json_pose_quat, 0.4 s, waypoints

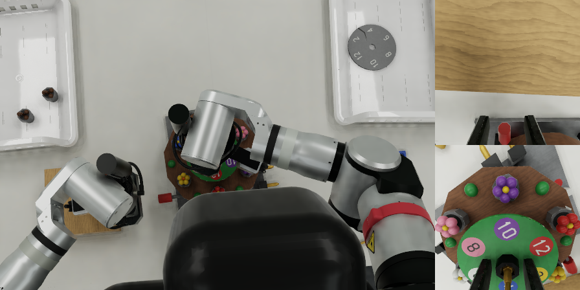R 319 11 118, 0 0 -100, -90 43 0, 35. L 234 185 88, 1 -10 -99, 100 9 0, 37. Camera 134 10 1181, 18 -1 -98, -7 -100 0
{"right": {"position": [0.319, 0.011, 0.118], "rotation": [0.002, 0.536, -0.844, 0.000], "gripper": 0.035}, "left": {"position": [0.234, 0.185, 0.088], "rotation": [0.039, 0.673, 0.738, -0.035], "gripper": 0.037}}

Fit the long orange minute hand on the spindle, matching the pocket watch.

{"right": {"position": [0.318, 0.010, 0.142]}, "left": {"position": [0.234, 0.186, 0.088], "rotation": [0.038, 0.673, 0.738, -0.035], "gripper": 0.038}}
